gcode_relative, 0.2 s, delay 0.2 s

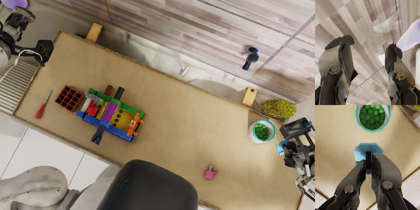R 388 -331 209, 30 30 -91, 70 -71 0, 6. L 425 542 273, 84 19 -50, -54 33 -77, 38. Camera 189 1 1060, 19 8 -98, 40 -91 0

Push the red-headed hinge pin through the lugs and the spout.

T1 G91 G1 X0.0 Y0.0 Z0.0 A0.0 B0.0 C0.0 S0.0
T2 G91 G1 X-14.0 Y-14.9 Z-12.2 A3.9 B2.8 C-6.2 S37.6
